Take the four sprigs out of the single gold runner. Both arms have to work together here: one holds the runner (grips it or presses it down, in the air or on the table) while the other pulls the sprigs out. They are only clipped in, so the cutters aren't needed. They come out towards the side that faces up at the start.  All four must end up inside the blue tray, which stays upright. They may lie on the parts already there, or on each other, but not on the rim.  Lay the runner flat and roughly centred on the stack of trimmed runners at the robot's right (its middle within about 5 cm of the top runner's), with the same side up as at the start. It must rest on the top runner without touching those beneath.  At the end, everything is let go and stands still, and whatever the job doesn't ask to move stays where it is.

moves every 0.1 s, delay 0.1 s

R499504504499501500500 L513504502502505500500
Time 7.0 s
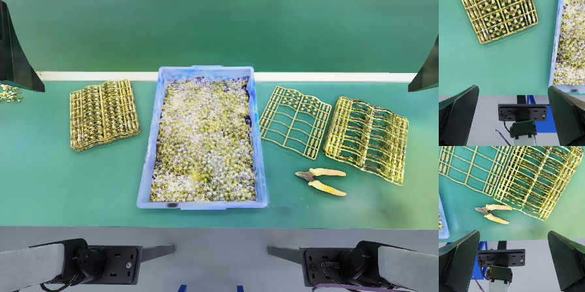C565 R590560305499587549600502499087 L417563308502587549600497500087

R498508507498502500500 L525508504504510501500
R496515513497504501500 L538511505506515501493
R494520518497505502500 L542506505510517502493
R496519519497506501500 L536499506512515502500
R497519521498508500493 L535499507512515501500
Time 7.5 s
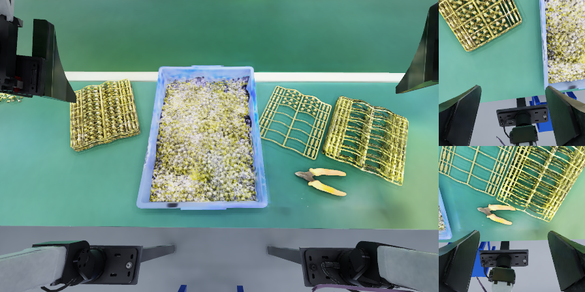C565 R588564308498589545600504498087 L430570309511587548599497484081

R497519523498509500493 L536501509512515502500
R497519522498508500500 L533503509511514502500
R497521523497509500500 L534502509511515502492
R496523523497509500500 L535501510512516502492
R496521521497509500500 L532499509512515502495
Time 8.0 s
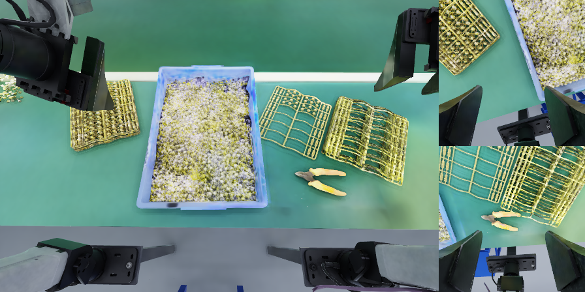C565 R586573316500591540599505491080 L447575311522584551592500461073

R496522522497509500494 L534500509513516502495
R497522523497509500494 L535500510513516501500
R497520521497509500500 L533499510513515501500
R496522521497509500500 L536499511513516501500
R495521522497509500500 L538500512513517501500
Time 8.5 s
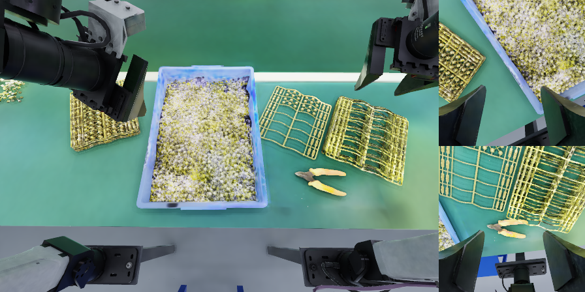C565 R584582323501594534598505482075 L461579312532580552582504443069

R495518521498508500500 L535501511512516501500
R496519523498508500493 L537505512511517502492
R496518524498509500493 L539508513511517502492
R496514524499508499500 L538509513510517502495
R495516524499508499500 L540509512510517501495
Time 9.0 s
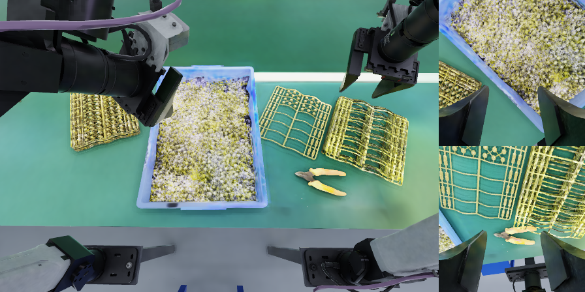C565 R581591330502596528597505474068 L476583314542575551567512427061

R495517524498509499500 L542507513511518501500
R495515522498508499500 L540506511510517500500
R495517522498509500494 L542507511510518501500
R495519520497509500494 L544508510510519500500
R496518519497508499500 L543507509509519500500
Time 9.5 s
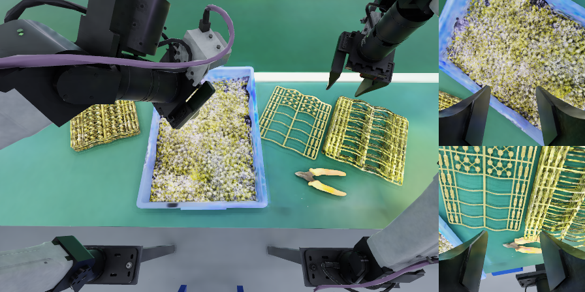C565 R579599337503597524594505467063 L490588317549573548552521417057

R495520519497508499500 L545507508509520499492
R495523517496508499500 L547506508509521499492
R495521515496508499500 L546502508509520498495
R496522513497507499500 L549500508510521497495
R496522511498505499500 L552495510511522496500
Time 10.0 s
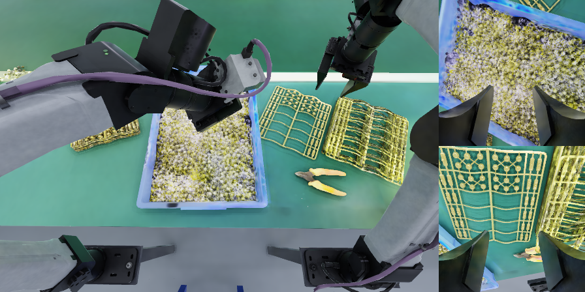C565 R577608344503598519591505460063 L503596318555573540532526409048

R497519510499504499500 L550491510511521495500
R497522510499503498500 L552493509511522496500
R497526509499502498500 L553495508511522496500
R497527508 L550495507510521496500
R497528505498501498500 L551497506510522497492
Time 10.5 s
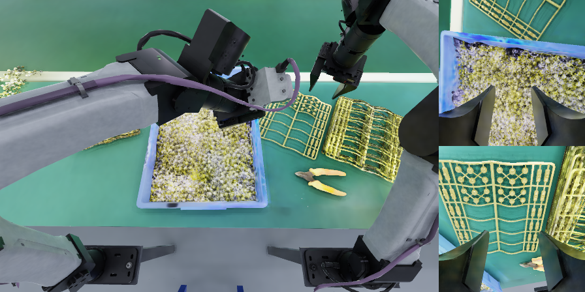C565 R576614348503598520591505458063 L519600321563570533511534407045

R498529505498502498500 L552497506510523497492
R499527503498502498500 L549496506509521496495
R499523502498502498500 L550499504509522497495
R499519501498501498500 L550501503509523497500
R499516501498501498500 L547500503508522497500
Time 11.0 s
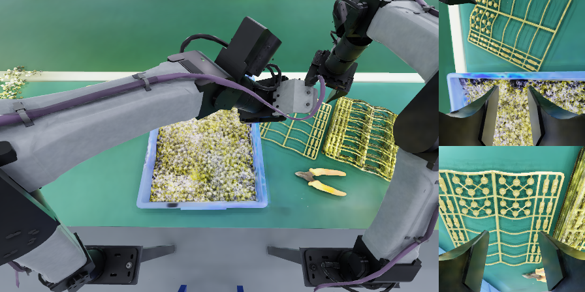C565 R576621349503598520590506458063 L534604324569568524490541409033

R499514499497501498500 L546505500508523498500
R499513497497501498500 L546509499508523499500
R499512496496501498500 L540510498506521500500
R500510496497501498500 L538518496504519501494
R500509496497501498500 L536523495502516501494
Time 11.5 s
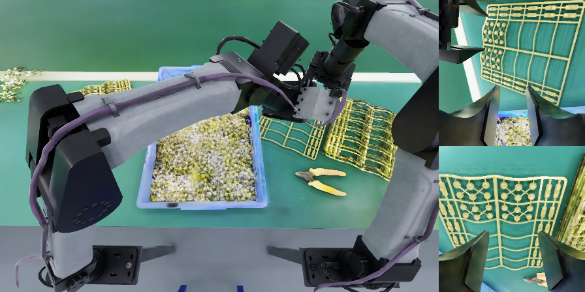C565 R575622350503598521590506458063 L550608327573566515472550418031

R500509496497501498500 L532522494502513501500
R500509496497501498500 L529524493500510501500
R500507497497501499500 L525523493499508500500
R500504498 L523519495499506499500
L520517495499505499500
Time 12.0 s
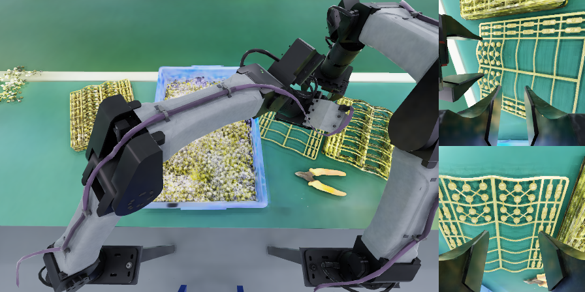C565 R575625349505598519590504457063 L559617328573567511465551421027

R501497499 L518513496499504499500
R501497500 L517509496500504498500
R500497500 L515507496500504498500
R500497500 L513507496500503498500
R500497500 L514507497500503498500
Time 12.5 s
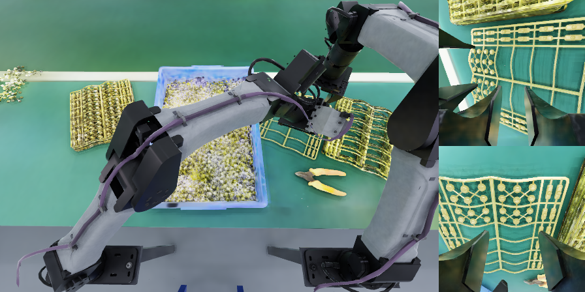C565 R575625349505598518590503457063 L562623327573568509464550421027

R500497500 L514506497500503498500
R500497500 L515505498500503498500
R500497500 L512504498500503498500
R500497500 L510503497500502498500
R500497500 L507502495
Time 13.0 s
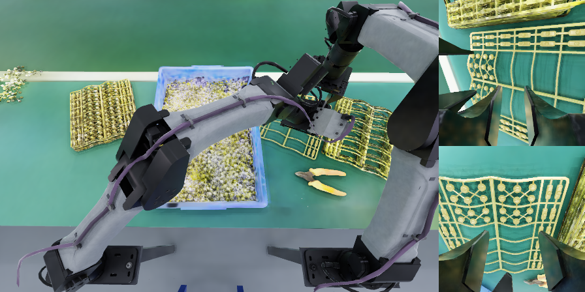C565 R575625349505598518590503457063 L565625328573567509463550422027

R500497500 L507502496
R500497500 L507502496
R500497500 L507502496
R500498500 L507502496
L505501497
L504499499
L503497501
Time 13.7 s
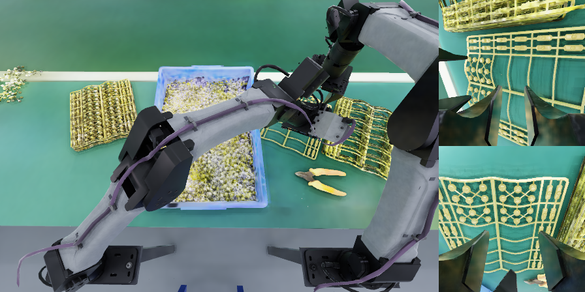C565 R575625350505598519590503457063 L566626327573567508462550422027

L502496501
L501497501
hold
hold
hold
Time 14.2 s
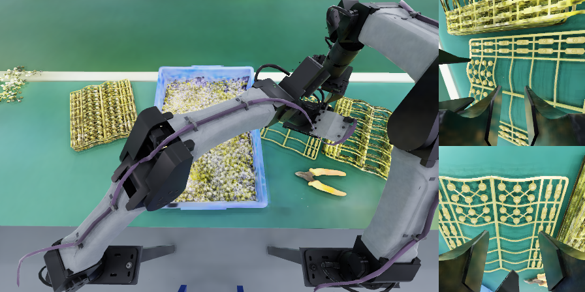C565 R575625349505598518590503457063 L567625327574566507463551422027

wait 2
R501503499 L500509497
R501506499 L503518494
R501509499499500500500 L502527494
R501511499 L500533493
R501512499 L499532494
R501514498498500501500 L498528495
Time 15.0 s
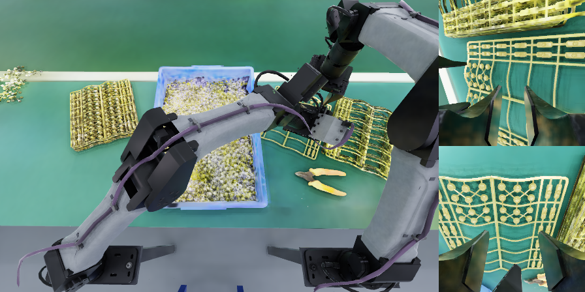C565 R575625349505598518590503457063 L568630326575565507463552423027

R501516498 L498524496
R501517498 L497522496
R500517498 L497519496
R500520498 L496520495
R500522499498500501500 L496520495498500503500
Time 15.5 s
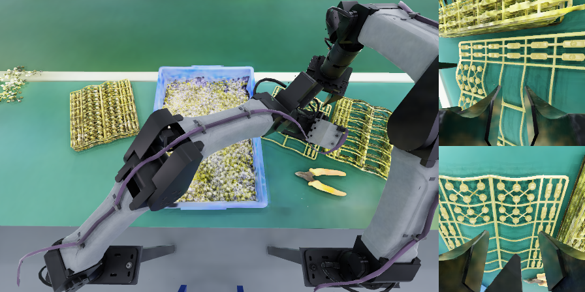C565 R575625349505598517590503457063 L568633326576565508463553423027

R501521499 L496519495498500503500
R501518501 L496519495498500503500
R501517501 L496517495
R500516501 L497514495
R501516501 L496513495
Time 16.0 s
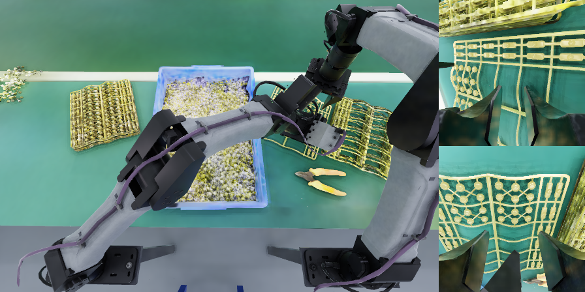C565 R575627348505598516590502457063 L568635326576565508463552423027

R501514501 L496513495
R500509501 L496514495498500503500
R500503502 L496514494498500503500
L496513495498500503473
L496512495498500503473
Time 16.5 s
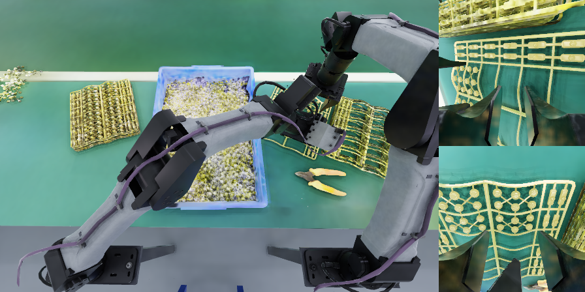C565 R575631348505599516590502456063 L568636326576565508463552423014

L496509496499500502487
L497507497
L497507496
L495507496498500503500
L495505496498500503497
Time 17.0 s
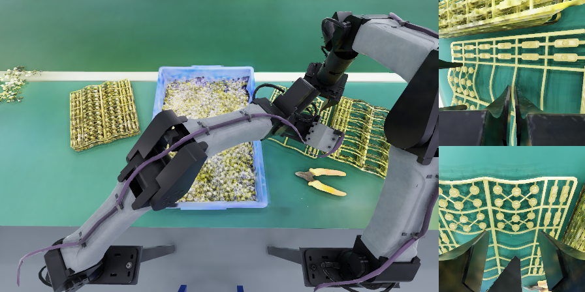C565 R576631349505599516590502456063 L569637326576564508463553424004

L495503496498499503497
L495503496498500503497
L495503496498500503497
L495503496498500503497
L495503496498500503497
L495503496498500503497
L495503496498499503497
L496502497498499503497
L496502497498500503497
L496501497498500503497
L496501497498500503497
L496502497498500503497
L496501497
L497502498
L497502499
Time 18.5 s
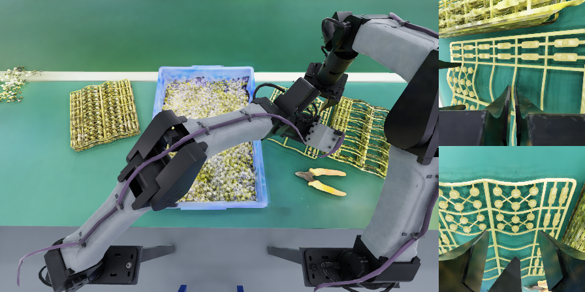C565 R576631349505599516590502456063 L568637326576565507463552423004

L498501500
hold
hold
R502507501499500501500
R504513502
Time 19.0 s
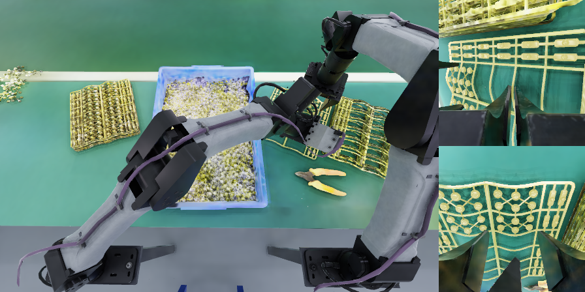C565 R576631349505599516590503456063 L568637325575566507462551423004

R503519502497500501500
R502523500496499501500
R500522500497499502500
R500518500497499502500
R500517500
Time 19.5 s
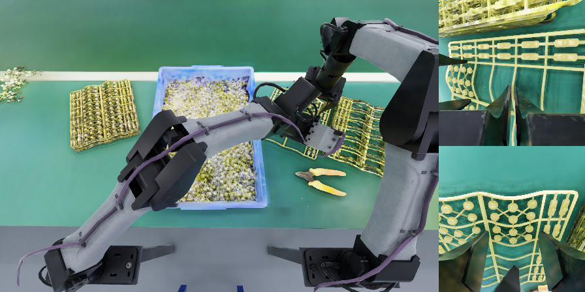C565 R577635349504599513589503455063 L568637325575566507462551423004

R500519500
R499519497497498501494
R499518497497498501494
R499518497
R498518498
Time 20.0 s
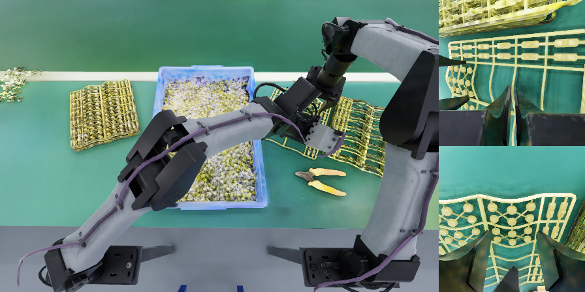C565 R577635350503599513589503455057 L568637325575566507462551423004

R497518498
R497518498
R498518498498499501478
R498518498498499501478
R497518498498500501486
R498518497498500500489
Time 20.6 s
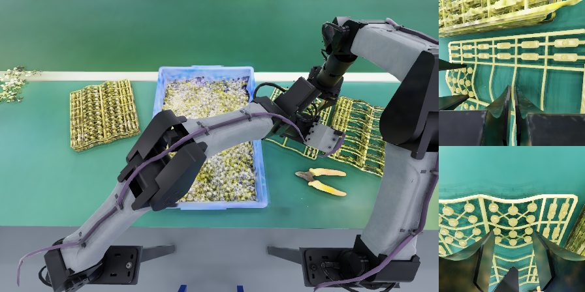C565 R577635350502599514590504456047 L568637325575566507462551423004

R498518497498500500489
R498518497498500500489
R498508497
R498498497
R498490497
R498483497
R498472498
R498463498
R498470496
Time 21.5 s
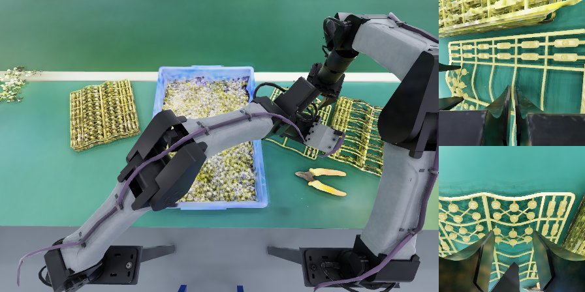C565 R577630352502599516590505456047 L568637325575566507462551423004

R498482488495500500490
R498492483494500500490
R498494485494500500490
R498495487495500500490
R498495488495500500490
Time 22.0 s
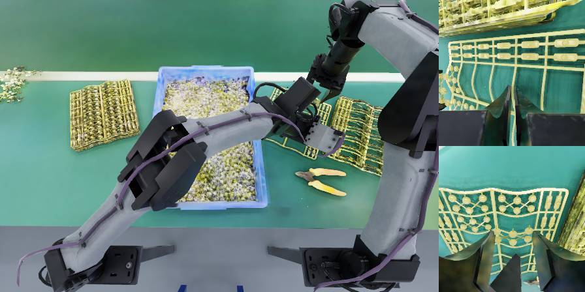C565 R577626352502599515590504456047 L568637325575566507462551423004

R498495491497500500490
R499495494
R499496497
R500496499
R500496499
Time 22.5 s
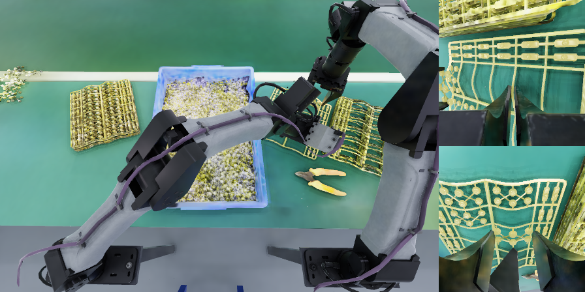C565 R577626350502599511590503456047 L568637325575566507462551423004

R500496500
R500496500
R500496500
R500497500
R500497500
R500496501
R500496502
R500496502
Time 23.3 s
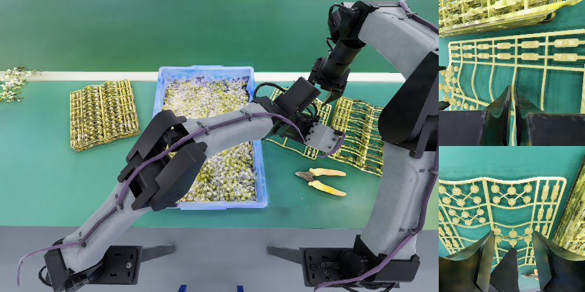C565 R577626349502599511590503456047 L568637325575566507462551423004

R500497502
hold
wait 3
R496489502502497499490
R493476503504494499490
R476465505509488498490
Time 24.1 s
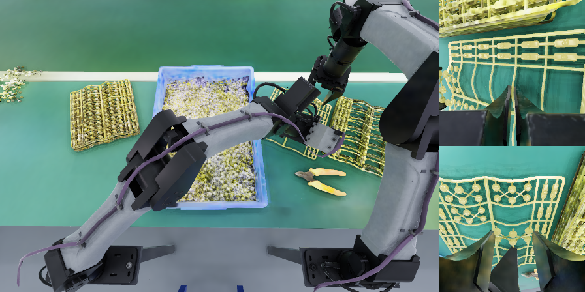C565 R577625349502599512590503456047 L568637325575566507462551423004

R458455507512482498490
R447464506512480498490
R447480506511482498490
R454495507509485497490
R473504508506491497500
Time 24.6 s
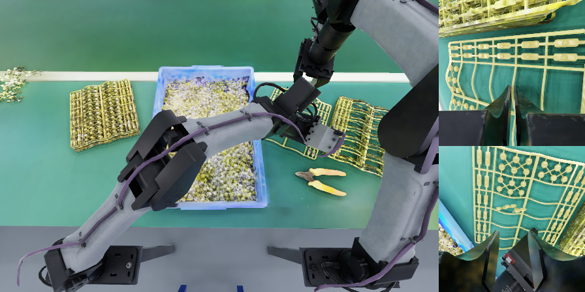C565 R558612349498597524597508476036 L568637325575566507462551423004

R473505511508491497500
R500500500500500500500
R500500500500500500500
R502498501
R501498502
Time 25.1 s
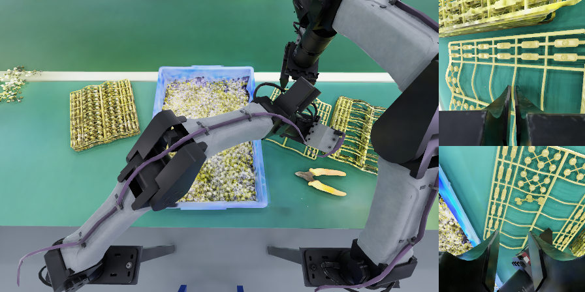C565 R552613349497597525598508481036 L568637325575566507462551423004

R507506501497496497522
R513515500494493493522
R513515501494493493514
R516526501493493492500
R518536499491494491500
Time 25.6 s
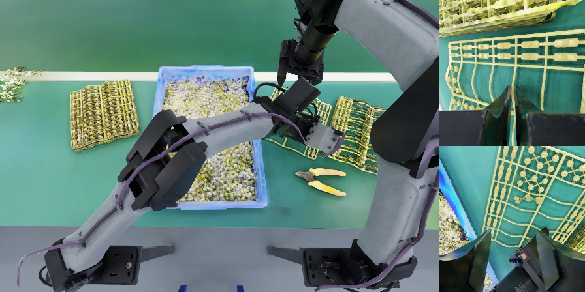C565 R553611349497597525599506486057 L568637325575566507462551423004

R519540499490494490500
R518540499490494490500
R515535499491495491500
R513531499493496493500
R512528499494498494500
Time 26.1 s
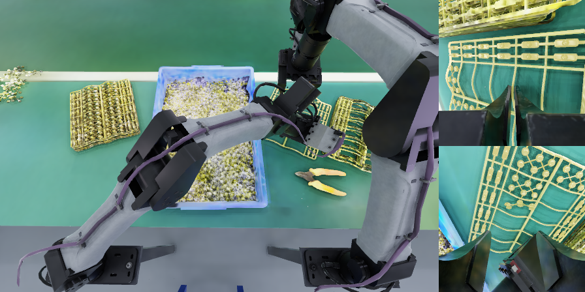C565 R555618349502598520600500491057 L568637325575566507462551423004

R511529499495498495500
R511531499495499495500
R511533500495499495500
R510529504497499496500
R510526506498499496500
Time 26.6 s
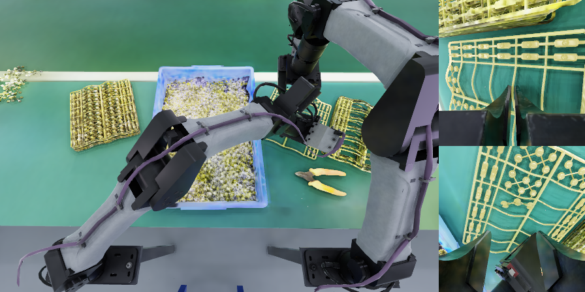C565 R556620347502599517600499492057 L568637325575566507462551423004

R510525505498499496500
R509524505498499496500
R509524504497499496500
R509523504497499496500
R508520504497499496500
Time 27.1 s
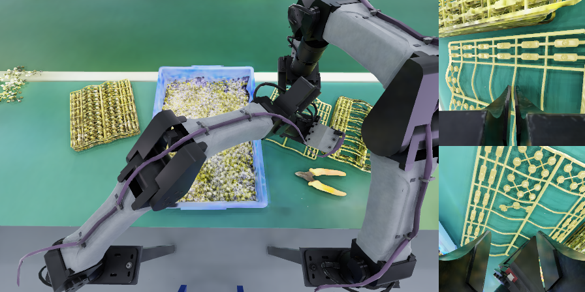C565 R557623348504599516600498492057 L568637325575566507462551423004

R505514503498500497500
R502505502
R500497503
R499496502
R499496502
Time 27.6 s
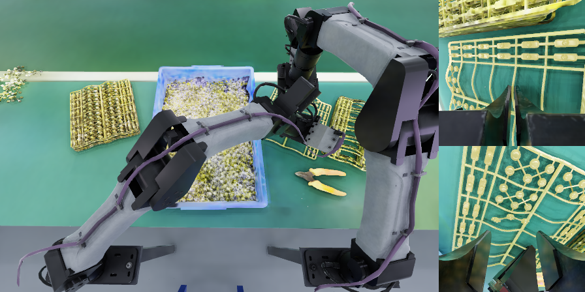C565 R559628348507599514600494492057 L568637325575566507462551423004

R499496501
R499496501
R499496501
R499496501
R499497501
R499498500
R499498500
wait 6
R499507501
R500515501499500501500
R500522500497500501500
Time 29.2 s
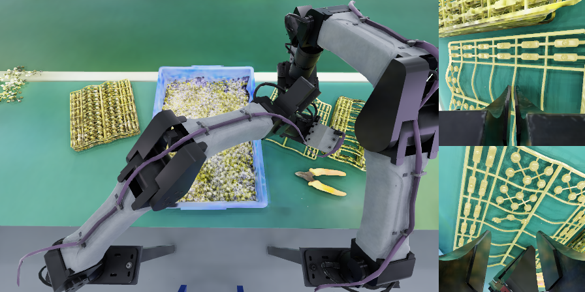C565 R559627349506599515600495492057 L568637325575566507462551423004

R500529498495500501500
R500534496493500501500
R500537495492500501500
R500532495493500501500
R500525496495500501500
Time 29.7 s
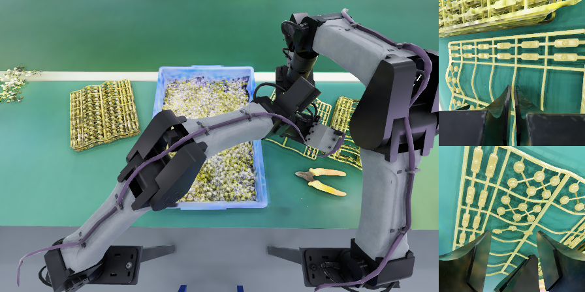C565 R559634349507599512600494492057 L568637325575566507462551423004

R500518497497500502500
R500515497497500502500
R500515496496500502500
R500515494496500502500
R500515494496500502500
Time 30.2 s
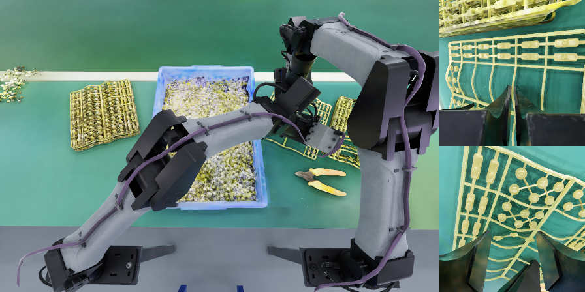C565 R558634350506599513600495492057 L568637325575566507462551423004

R501514494496500501478
R501513494496500501478
R500510495497500500486
R498510495497500501488
R498510495497500501488
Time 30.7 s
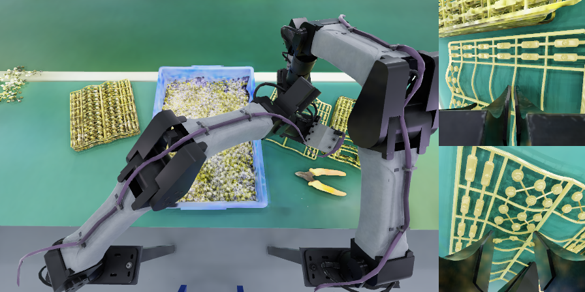C565 R559635350507599512600494492048 L568637325575566507462551423004

R498510495497500501488
R498500495
R498490495
R498482496
R498474496
R498464496
R499454496
R501459495
R502470492
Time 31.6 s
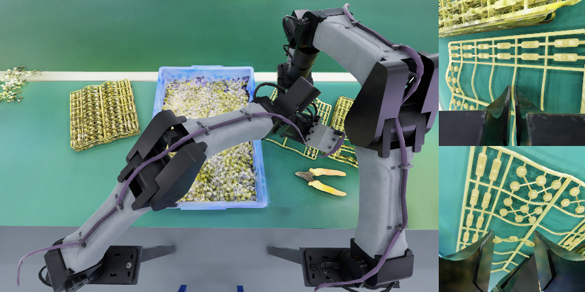C565 R558628352503599513600497492048 L568637325575566507462551423004

R503481489497500498490
R503482491
R503482494
R502483497
R501486498
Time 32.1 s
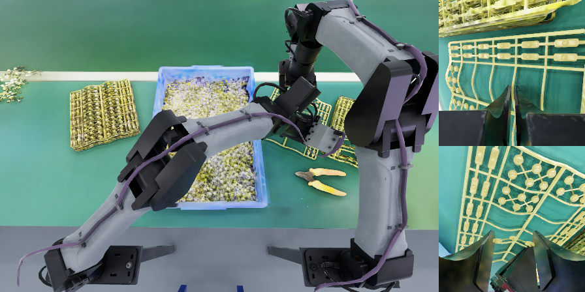C565 R558626349504600509600496492048 L568637325575566507462551423004

R501490499
R501493499
R501494500
R500494501
R500494502
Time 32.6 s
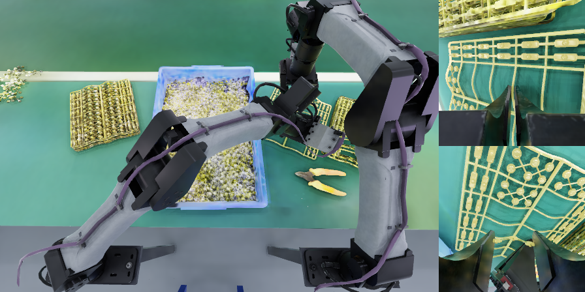C565 R559625349504600508600496492048 L568637325575566507462551423004

R501494502
R501495502
R501495502
R500495502
R501496501
R500497501
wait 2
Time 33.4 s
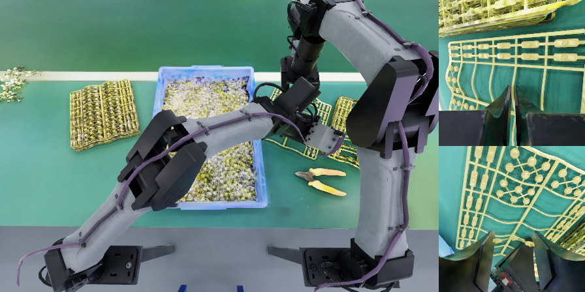C565 R559623349505599510600496492048 L568637325575566507462551423004

R500503500
R500502500
R500502500
R500502500
R500502500
R500502500
R500502500
R495489502503498500490
R490476503506496501490
R478470505510494502490
R466466507514492503490
R456467508515490503490
R464480509512492503490
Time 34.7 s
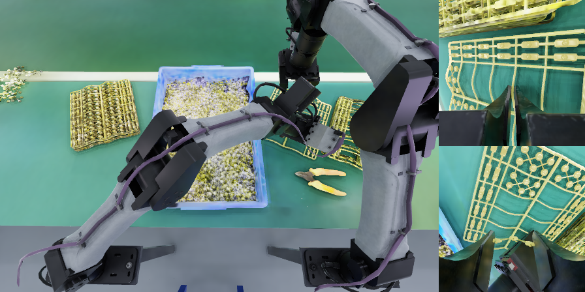C565 R552614349502598518600498498048 L568637325575566507462551423004

R464492513511494502490
R463499514511495502490
R457501514512495503490
R462500513511496503490
R458496514513497504490
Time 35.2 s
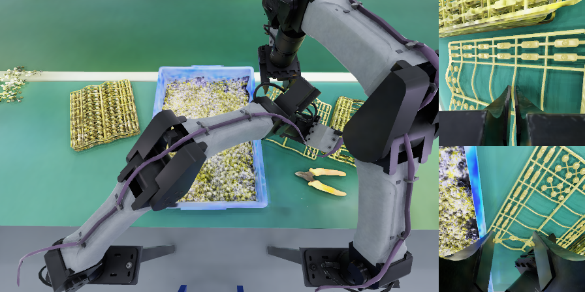C565 R538614349499596526600499509048 L568637325575566507462551423004

R457493517515497505490
R453493518516497505490
R459492516514497505490
R458494517514497505490
R457498517515497505490
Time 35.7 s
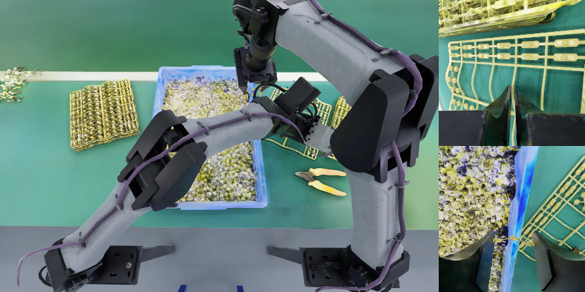C565 R523614351494593537599500516048 L568637325575566507462551423004

R452501518516497506490
R462501515513498505490
R470512515511499505490
R480525516508501504490
R485526514506502504490
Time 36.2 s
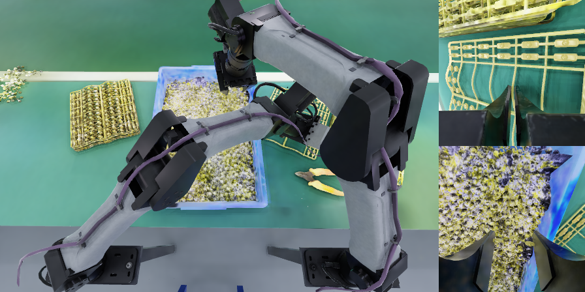C565 R512618351490589544598500522048 L568637325575566507462551423004

R488524516506502504490
R489527516506502504490
R491524514505502503514
R492518512504502503511
R491511513504502503509
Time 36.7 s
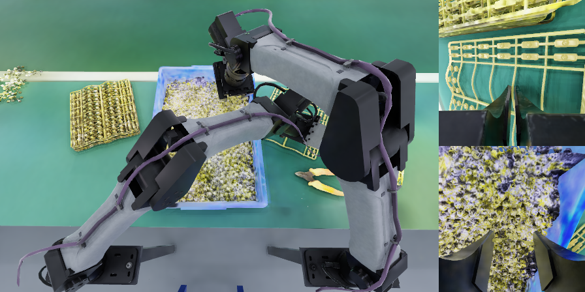C565 R511624353490588547598501521059 L568637325575566507462551423004

R492511511504502503500
R493512509503502502500
R493512509502502502500
R494498507
R495486505
